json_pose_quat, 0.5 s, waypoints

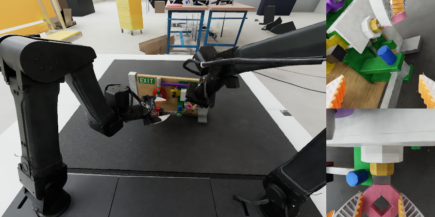R 321 -101 128, 36 28 -89, -13 -93 -35, 29. L 319 1 116, 40 -91 -15, -77 -24 -59, 59. Camera -123 -2 487, 76 2 -65, 2 -100 0
{"right": {"position": [0.321, -0.101, 0.128], "rotation": [0.164, -0.966, 0.099, -0.171], "gripper": 0.029}, "left": {"position": [0.319, 0.001, 0.116], "rotation": [0.167, 0.471, -0.594, 0.631], "gripper": 0.059}}

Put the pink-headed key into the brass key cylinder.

{"right": {"position": [0.325, -0.100, 0.131], "rotation": [0.165, -0.966, 0.099, -0.175], "gripper": 0.055}, "left": {"gripper": 0.060}}
